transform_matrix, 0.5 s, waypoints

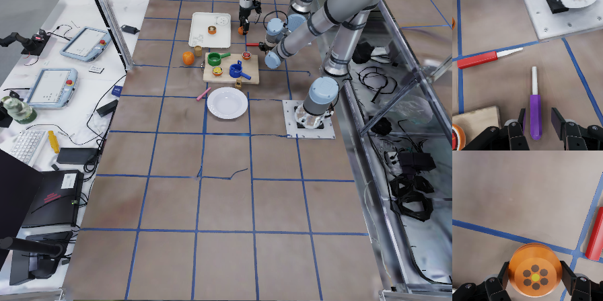R 335 -315 43, 0 0 -100, -26 97 0, 67. L 181 -78 65, -13 -48 -87, -97 25 0, 36. Camera 462 1122 1000, -2 -48 -88, -100 -1 3
right matrix: -0.965 -0.262 -0.001 0.335 -0.262 0.965 -0.003 -0.315 0.002 -0.002 -1.000 0.043; gripper: 0.067
left matrix: -0.214 -0.968 -0.129 0.181 -0.839 0.250 -0.483 -0.078 0.500 0.005 -0.866 0.065; gripper: 0.036

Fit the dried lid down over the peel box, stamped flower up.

right matrix: -0.965 -0.262 -0.001 0.499 -0.262 0.965 -0.003 -0.336 0.002 -0.002 -1.000 0.063; gripper: 0.065
left matrix: -0.214 -0.968 -0.129 0.181 -0.839 0.250 -0.483 -0.078 0.500 0.004 -0.866 0.065
